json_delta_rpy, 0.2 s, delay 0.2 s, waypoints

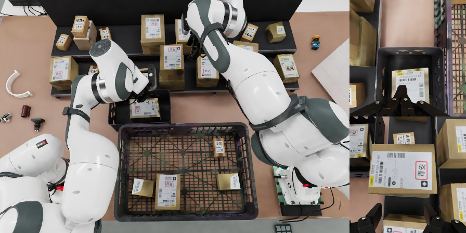R 499 -33 272, -1 34 -94, 100 3 0, 71. L 311 153 216, 2 -26 -96, -100 -4 -1, 0. Camera -90 32 1040, 34 0 -94, -1 -100 -1

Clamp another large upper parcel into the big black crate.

{"right": {"position": {"x": -0.5, "y": 0.1, "z": 0.3}, "rotation": {"roll": 0.5, "pitch": -0.1, "yaw": -0.3}, "grip": 0.80}, "left": {"position": {"x": 135.2, "y": -19.7, "z": 49.9}, "rotation": {"roll": -4.7, "pitch": 0.5, "yaw": -0.5}}}
